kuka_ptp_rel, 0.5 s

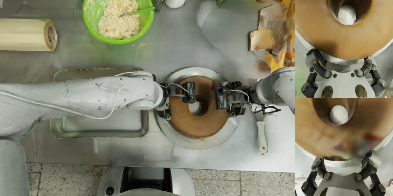R joints 13 -27 -32 -91 -44 -54 13, 387 -268 33, -4 45 -89, 100 7 -1, 121. L joints -5 -75 24 -89 9 -11 -35, 372 -72 33, 2 -45 -89, -100 -5 0, 121. Camera 244 14 822, 18 1 -98, 4 -100 0

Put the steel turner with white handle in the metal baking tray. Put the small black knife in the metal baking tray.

R: PTP_REL {A1 23.35, A2 1.42, A3 -19.97, A4 -2.87, A5 7.59, A6 -2.70, A7 -0.40}
R: GRIP(116.7)
L: PTP_REL {A1 -7.49, A2 10.24, A3 -1.62, A4 -10.83, A5 -4.14, A6 -1.10, A7 -4.49}
L: GRIP(79.8)
